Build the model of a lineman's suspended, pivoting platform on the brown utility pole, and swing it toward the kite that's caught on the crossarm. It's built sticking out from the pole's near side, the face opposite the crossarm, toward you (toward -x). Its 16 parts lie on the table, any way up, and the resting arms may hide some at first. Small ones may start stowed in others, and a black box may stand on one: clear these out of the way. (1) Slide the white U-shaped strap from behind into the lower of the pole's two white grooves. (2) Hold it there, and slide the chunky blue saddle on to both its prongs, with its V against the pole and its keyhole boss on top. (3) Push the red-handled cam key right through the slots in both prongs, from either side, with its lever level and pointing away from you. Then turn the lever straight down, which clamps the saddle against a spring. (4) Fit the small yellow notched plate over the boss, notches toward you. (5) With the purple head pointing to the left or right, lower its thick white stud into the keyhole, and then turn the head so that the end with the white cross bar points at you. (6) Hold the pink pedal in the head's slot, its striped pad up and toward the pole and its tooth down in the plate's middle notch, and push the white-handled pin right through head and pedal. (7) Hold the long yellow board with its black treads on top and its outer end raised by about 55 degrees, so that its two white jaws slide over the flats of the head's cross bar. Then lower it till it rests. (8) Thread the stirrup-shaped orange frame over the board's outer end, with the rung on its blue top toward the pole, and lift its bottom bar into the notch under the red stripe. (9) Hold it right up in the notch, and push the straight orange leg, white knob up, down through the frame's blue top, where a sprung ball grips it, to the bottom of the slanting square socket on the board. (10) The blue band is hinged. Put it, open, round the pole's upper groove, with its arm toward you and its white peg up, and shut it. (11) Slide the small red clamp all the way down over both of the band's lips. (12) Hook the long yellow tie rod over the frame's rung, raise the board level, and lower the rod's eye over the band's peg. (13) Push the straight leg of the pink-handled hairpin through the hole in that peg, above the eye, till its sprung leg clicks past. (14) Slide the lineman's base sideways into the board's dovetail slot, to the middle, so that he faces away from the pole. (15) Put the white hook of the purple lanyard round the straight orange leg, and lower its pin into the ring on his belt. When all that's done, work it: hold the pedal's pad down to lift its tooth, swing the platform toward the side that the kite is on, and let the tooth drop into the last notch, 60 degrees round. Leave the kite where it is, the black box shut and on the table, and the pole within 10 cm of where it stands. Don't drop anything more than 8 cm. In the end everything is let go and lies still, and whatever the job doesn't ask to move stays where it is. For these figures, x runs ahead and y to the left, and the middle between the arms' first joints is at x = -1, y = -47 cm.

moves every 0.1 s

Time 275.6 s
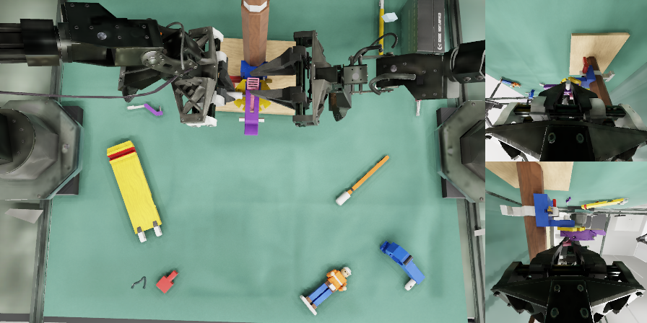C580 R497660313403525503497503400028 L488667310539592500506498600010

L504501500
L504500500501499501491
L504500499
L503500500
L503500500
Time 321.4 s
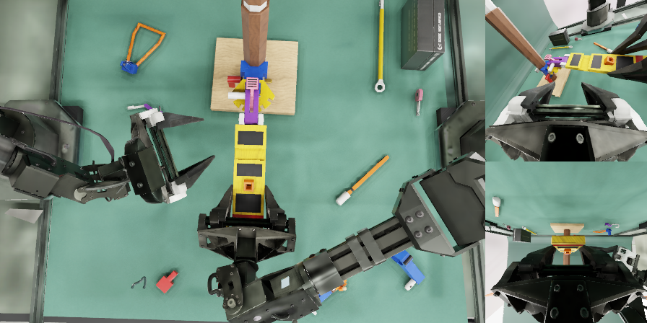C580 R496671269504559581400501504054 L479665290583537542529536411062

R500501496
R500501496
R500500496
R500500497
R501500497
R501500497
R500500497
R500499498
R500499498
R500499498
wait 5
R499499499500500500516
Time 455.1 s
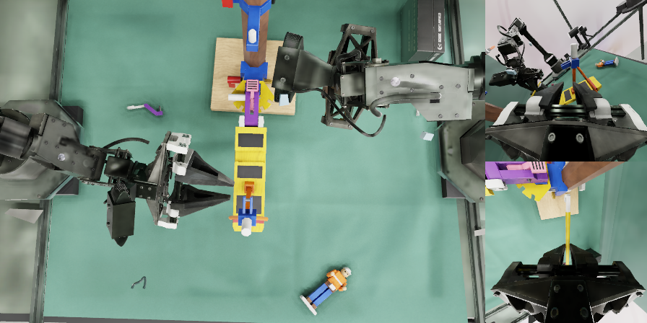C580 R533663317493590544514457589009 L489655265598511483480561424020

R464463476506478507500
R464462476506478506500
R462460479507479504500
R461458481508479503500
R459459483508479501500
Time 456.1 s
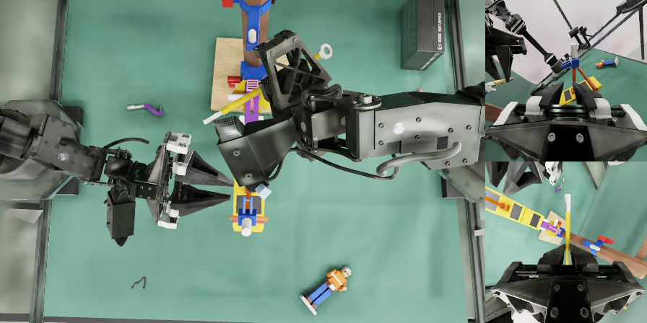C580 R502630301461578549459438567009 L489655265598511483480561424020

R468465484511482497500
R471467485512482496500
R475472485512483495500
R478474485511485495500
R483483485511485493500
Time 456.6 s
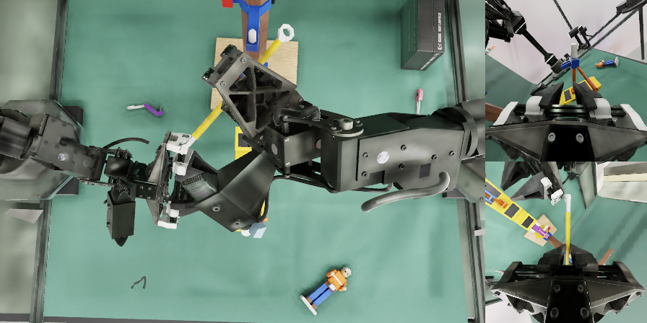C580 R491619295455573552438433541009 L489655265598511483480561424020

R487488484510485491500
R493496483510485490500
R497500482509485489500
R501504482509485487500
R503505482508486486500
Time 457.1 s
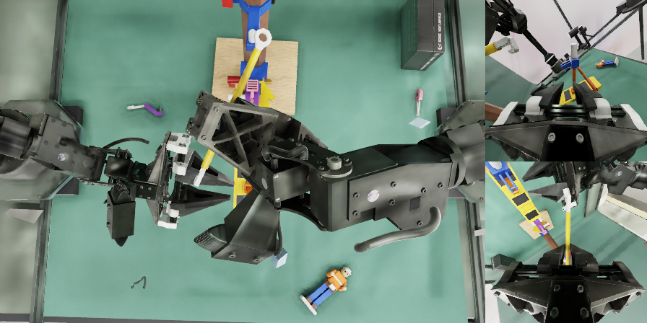C580 R491619287457574553419443514009 L489655265598511483480561424020

R506506483508486486500
R508507484508487486500
R509507485507487487500
R509509486507488486500
R508511490506490488500
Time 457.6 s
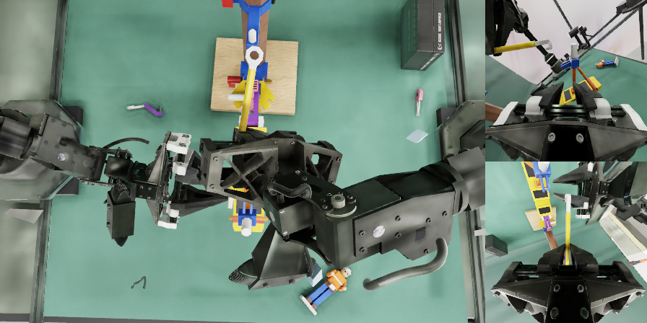C580 R494622281463576553408461492009 L489655265598511483480561424020

R507511491505492490500
R504508495503495493500
R502509498502497496500
R500511500501498498500
R500511501
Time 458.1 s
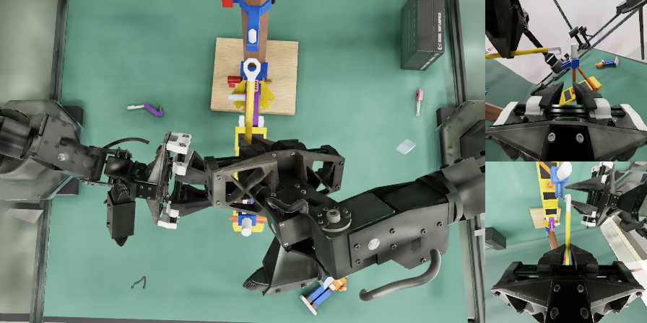C580 R496626280466577554406469485009 L489655265598511483480561424020

R500509502
R501507501500499500500
R501505502
R501501502
R501498502
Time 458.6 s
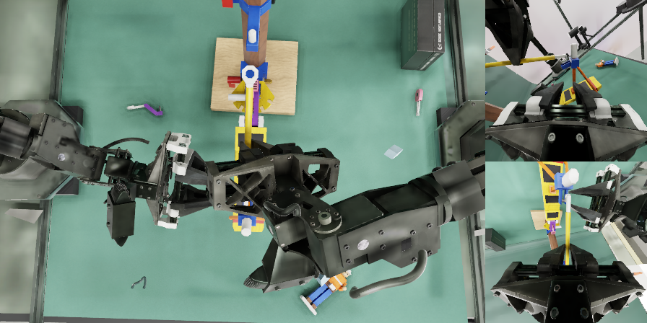C580 R496631280466577554406470484009 L489655265598511483480561424020

R501495502
R501495502
R501494502
R501494502
R501495502
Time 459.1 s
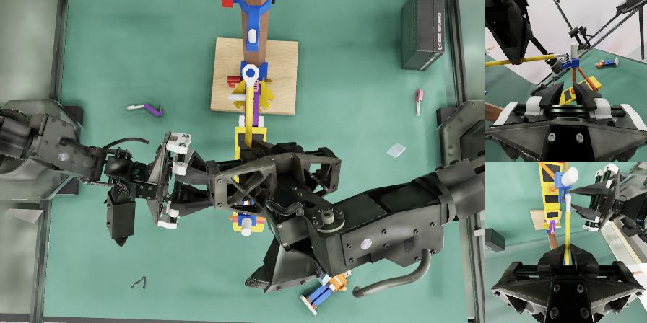C580 R496630280466577554406469484009 L489655265598511483480561424020

R500497501
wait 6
R500500499501500499500
R500502497501499498500
R500502497
R499502496500499498500
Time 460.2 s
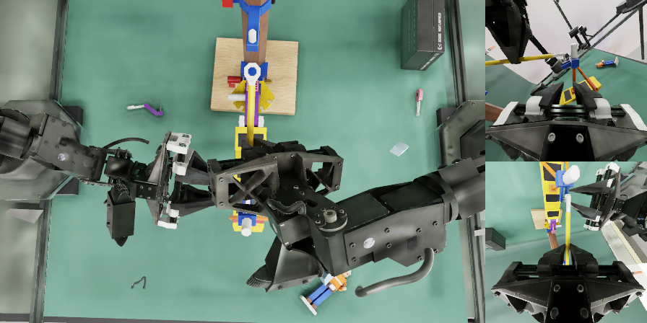C580 R497630280466577554406470484009 L489655265598511483480561424020

R498503495
R497504494
R497505495
R496504495
R497505496
R497505495
R497506495
R497506495
R497506496
R498508495
R498507496
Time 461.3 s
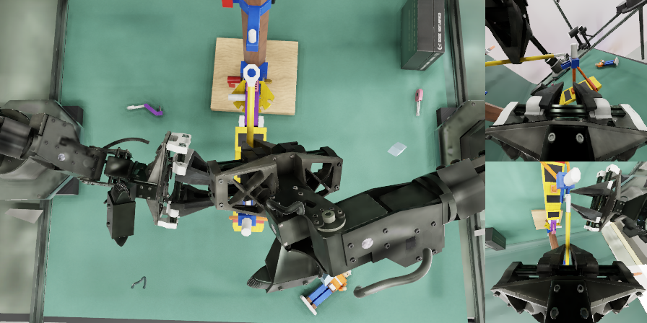C580 R497630280467577554406471483009 L489655265598511483480561424020

R498506496
R499503497
R499502498
hold
hold
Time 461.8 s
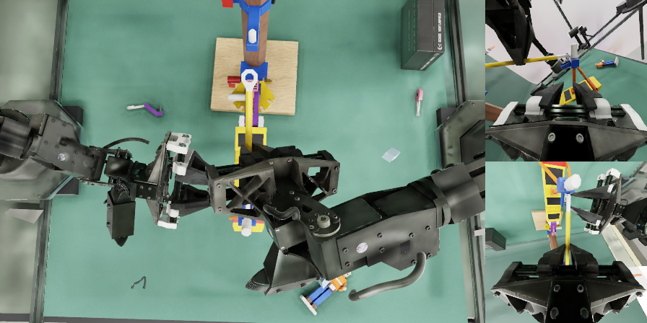C580 R496632279467577554406472483009 L489655265598511483480561424020

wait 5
R500500501
hold
R500500502
R500500502
R500501502
R500502502
R500502503
R501503502
R501503503
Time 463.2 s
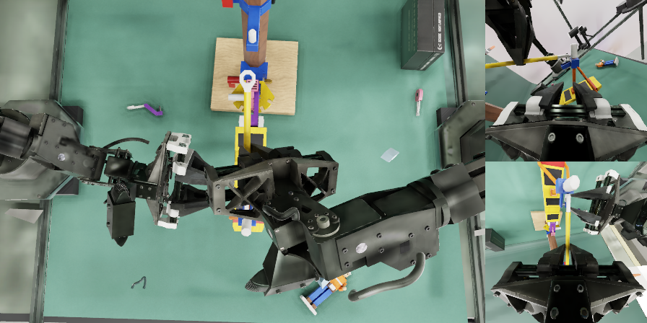C580 R496632278466577554406471482009 L489655265598511483480561424020

R501504503
R501503504
R501503504
R501504505
R502503505
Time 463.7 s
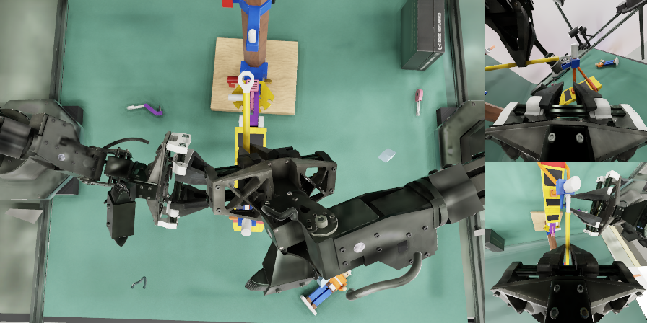C580 R496633279466577554406472482009 L489655265598511483480561424020

R502502505
R502503505
R502503505
R502502505
R502501504
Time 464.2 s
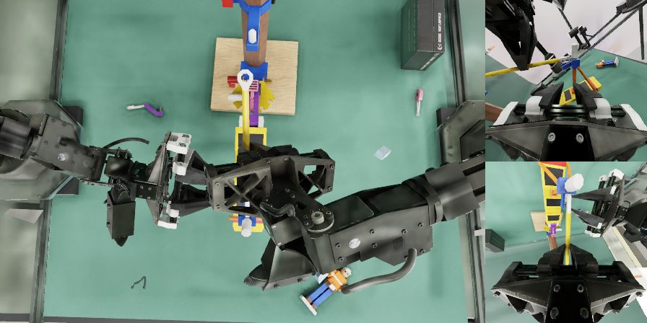C580 R495635280467577554406472482009 L489655265598511483480561424020

R502501504
R503501504
R503501504
R503501504
R503499503
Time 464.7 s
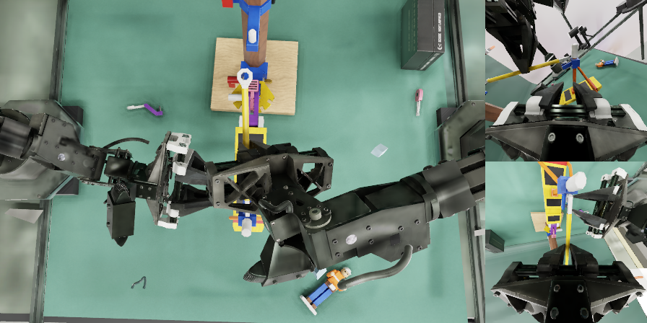C580 R495636281467577554406472483009 L489655265598511483480561424020

R503498502
R503497503
R503497502
R502498502
R501498501
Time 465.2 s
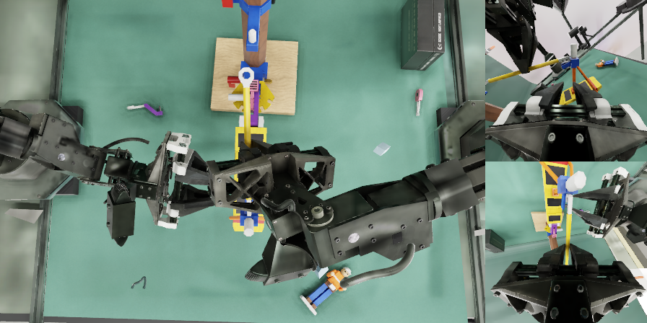C580 R496636281467577554406472483009 L489655265598511483480561424020

R501498501
hold
hold
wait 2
R500500499
R500499499
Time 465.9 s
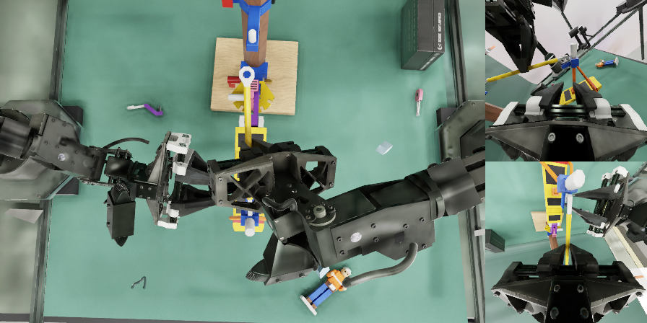C580 R496635281467577554406472483009 L489655265598511483480561424020

R499497498
R499497498
R499496497501499501500
R498495496502499502500
R498494496504500502500
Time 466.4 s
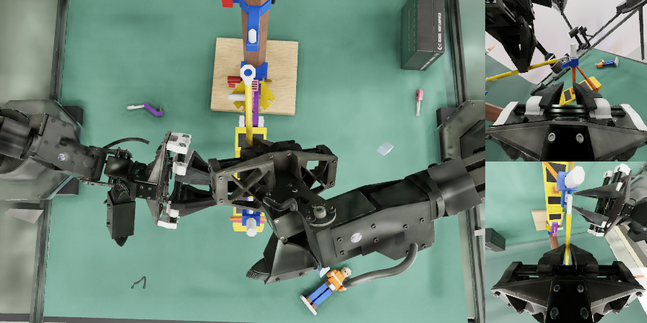C580 R497635281467577555405472483009 L489655265598511483480561424020

R498494494504500502500
R498494493504500502500
R497495493504500502500
R497496493505500503500
R496497494505500503500
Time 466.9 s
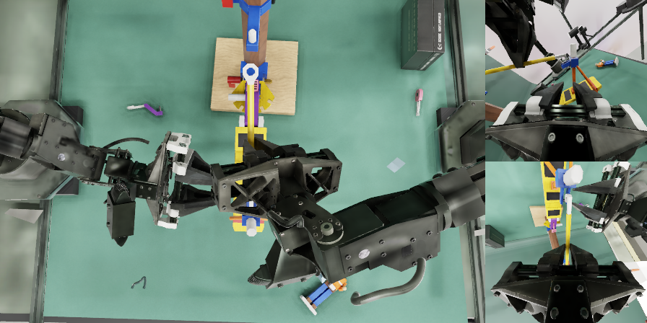C580 R497632281466572560406470482009 L489655265598511483480561424020

R497498493505499502500
R497501494505499501500
R498501494505500501500
R497502494505500500500
R497504494504500499500
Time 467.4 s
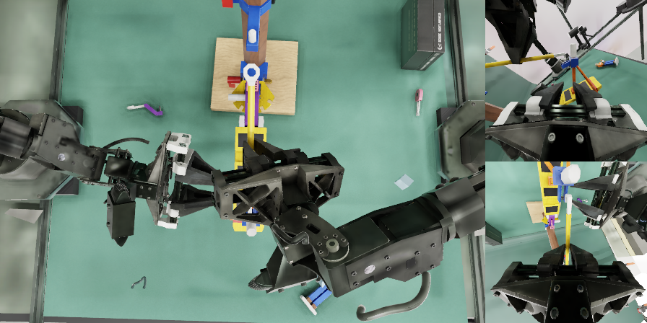C580 R497630280464568564407470480009 L489655265598511483480561424020

R497504494
R496503495
R496502495
R496503495
R497502496
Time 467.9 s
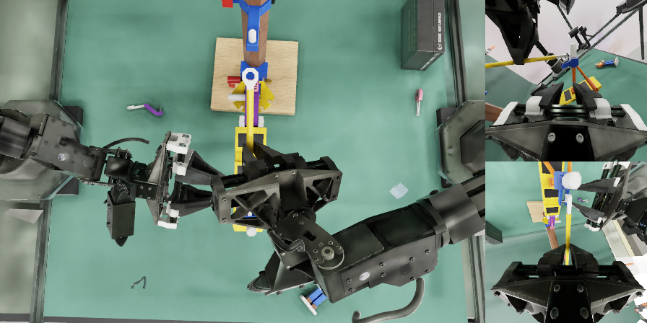C580 R497631279465567565407471480009 L489655265598511483480561424020

R498500498
hold
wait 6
R501501500
R501501500500500501500
hold
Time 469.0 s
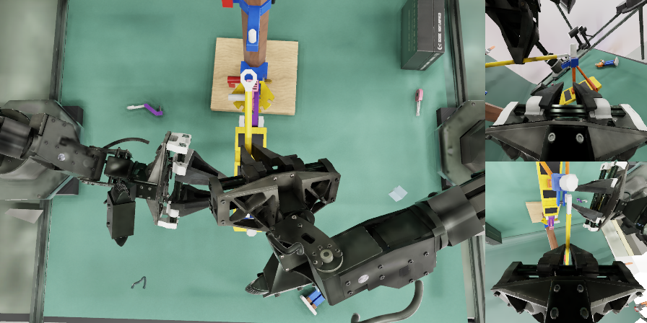C580 R496631279464566565407469480009 L489655265598511483480561424020

R502501500500499501500
R503501501
R504499500500500502500
R504497500
R503497501
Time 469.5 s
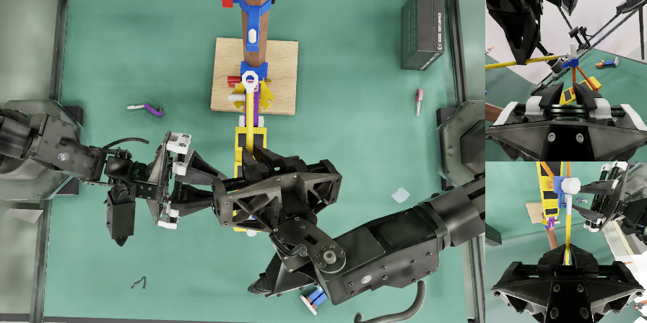C580 R497632278463566566407469479009 L489655265598511483480561424020

R503497501500499502500
R502497501
R503498501
R503497500500500502500
R502498500
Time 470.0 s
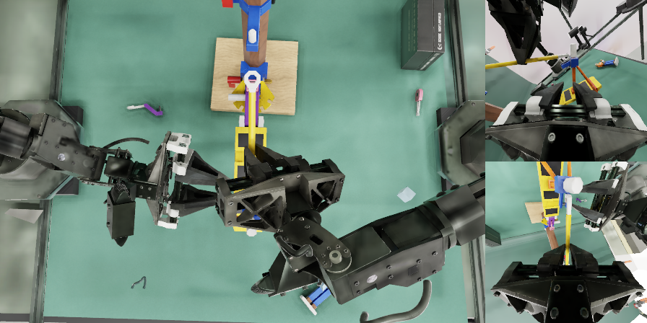C580 R497632278462565566408467479009 L489655265598511483480561424020

R502498500500499503500
R502498501
R502497501
hold
hold
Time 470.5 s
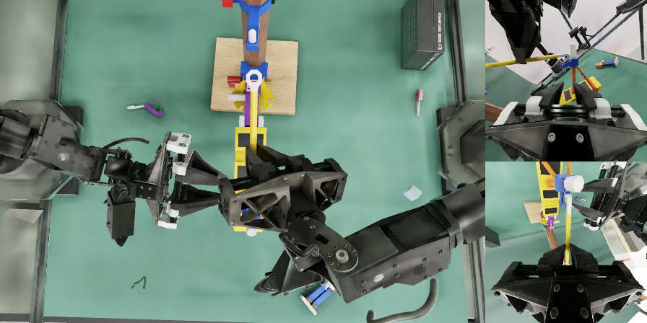C580 R498631279460564565409465478009 L489655265598511483480561424020

hold
hold
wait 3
R499501501
hold
R499501501
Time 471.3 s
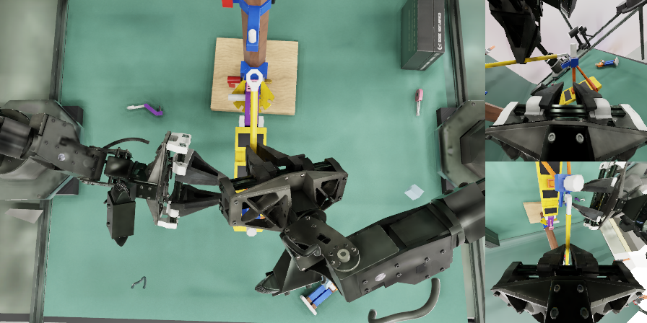C580 R498631279459564565409465478009 L489655265598511483480561424020

R499502502
R499502501
R499502502
R499502502
R499502502
R499502502
R500502502
R500502502
hold
R500502501
R500502501
R500501501
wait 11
R499501499
hold
R500502500
hold
R500502501
R500502501
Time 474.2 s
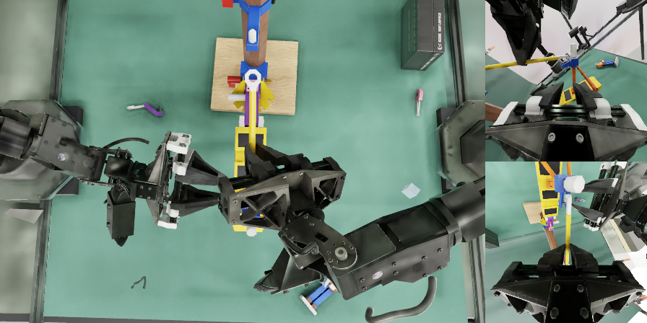C580 R497632279459564565409465478009 L489655265598511483480561424021

R500502501
R500502502
R500503502
R500502502
R500501502
R501501501
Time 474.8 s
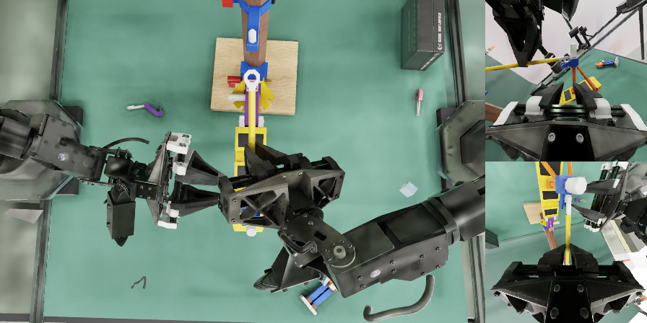C580 R497633279459564565409465478009 L489655265598511483480561424021

R500501502
R500501502
hold
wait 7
R500501501
R500501502
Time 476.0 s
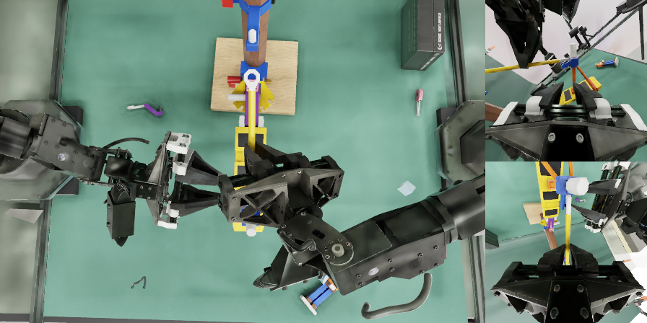C580 R497634280460564565409465478009 L489655265598511483480561424021

R500501502
R500500502
R500499501
R500499502
R500500502
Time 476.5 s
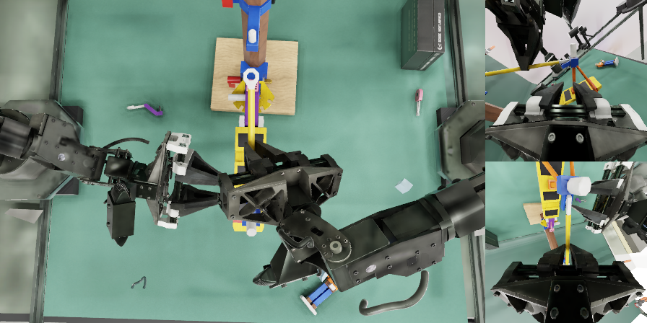C580 R497635281460564565409465478009 L489655265598511483480561424021

R500501502
R500500502
R500500502
R500500502
R501501502
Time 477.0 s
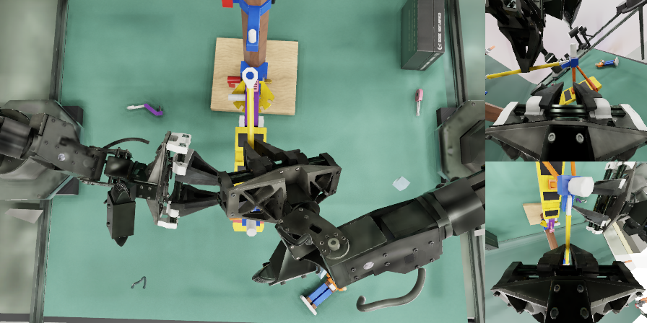C580 R497636281460564565409465478009 L489655265598511483480561424021

R501500502
R501498501
R500497501
R500497501
R501498501
R501498500
R501497500
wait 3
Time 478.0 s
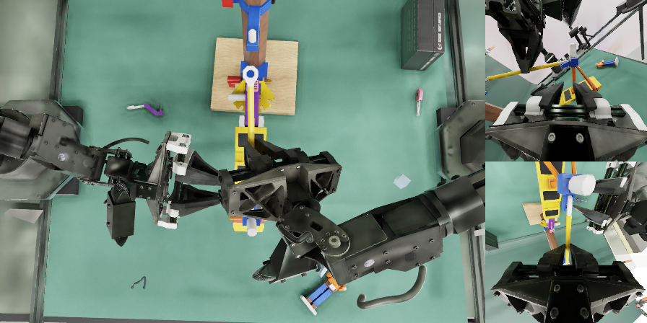C580 R497636282460564565409465478009 L489655265598511483480561424021

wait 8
R500501498500501500500
R500501498
R500501498500501501500
R499501498
R499500498499501501500
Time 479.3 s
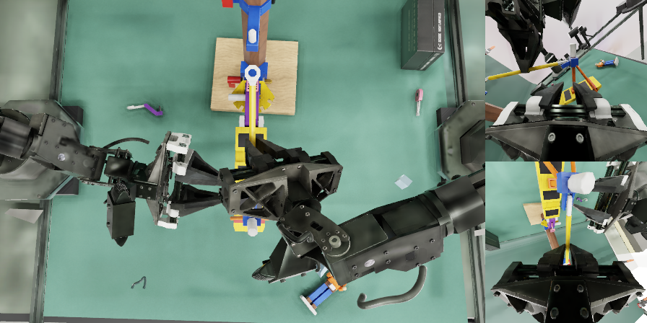C580 R497636282460564566409465479009 L489655265598511483480561424021

R499501499
R499501499500501501500
R499501500
R499502501
R499502501500501500500
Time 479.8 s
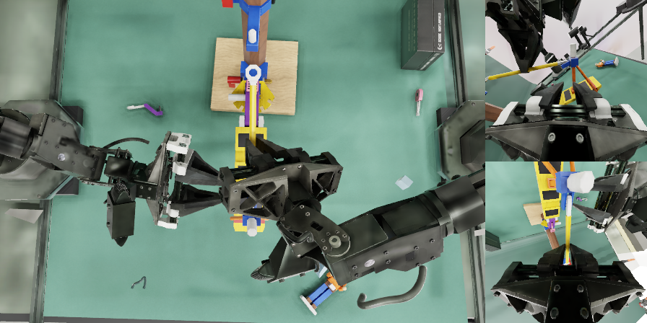C580 R497636282460564566409464480009 L489655265598511483480561424021

R499503502
R499504501
R499504502
R499504502
R500505502
R500506502
R500505502
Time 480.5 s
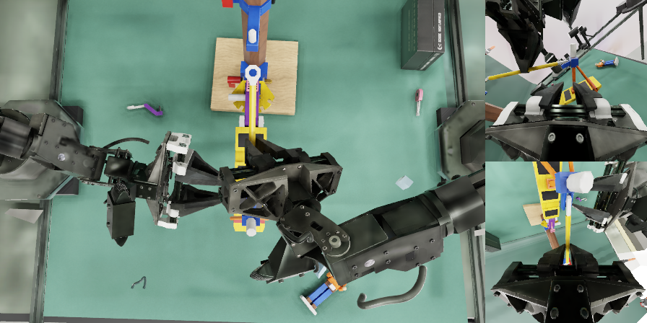C580 R497636282460564566409463481009 L489655265598511483480561424021

R500505502
R500505503
R500504503
R500504502
R500503501
R500502500
hold
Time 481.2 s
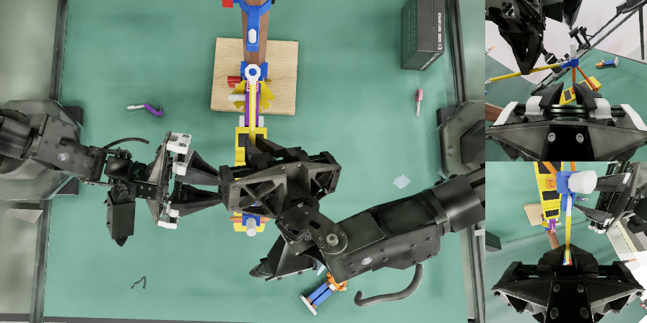C580 R497637283461564566409464481009 L489655265598511483480561424021

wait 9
R500500502 L500493511498496500500
R500500502 L500487522497492500500
R500499503 L499481533495489500500
R500499504 L498477537494488500500
R500497505 L498485527496491500500
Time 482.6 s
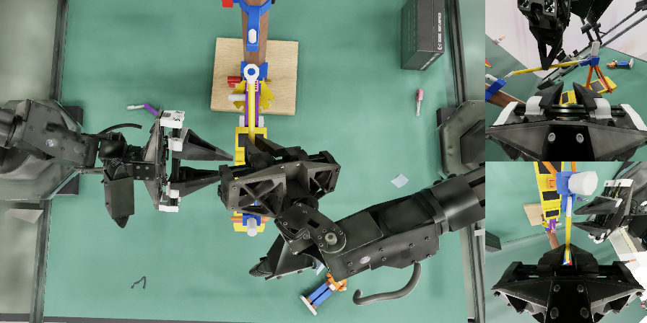C580 R497637283461564566409464481009 L490648276599510495490557418021

R500498504 L498485526496491500500
R501496505 L499482529496490500500
R501496504 L499484525496492500500
R501495504501501500500 L500481527496491499500
R501493503501502499500 L501478530495490499500
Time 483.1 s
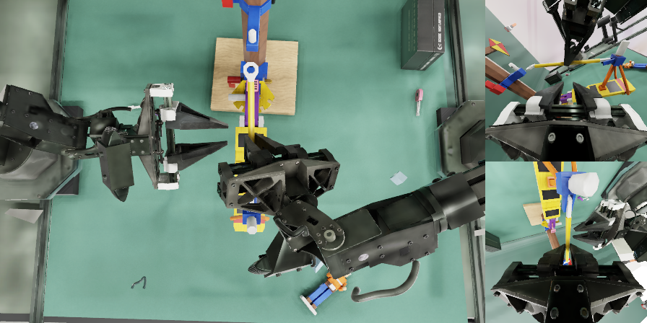C580 R497637284462564567408464482009 L488642287599511507501551414021

R501494503 L502480524496492499500
R499493502 L502480526496491499500
R498492502501501499500 L501478529495490499500
R498492502 L501481524496492499500
R498492502501501499500 L501480526496492499500
